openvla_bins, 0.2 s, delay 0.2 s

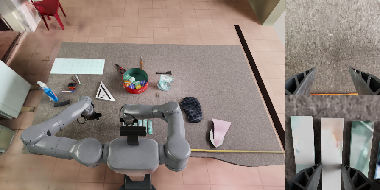R -105 241 1347, -1 50 86, 100 3 0, 27. L -360 192 1236, -1 50 86, 100 2 0, 50. Camera 1303, 1 -50 -86

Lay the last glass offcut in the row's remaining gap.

128 128 128 128 127 127 121 128 128 128 128 128 128 155
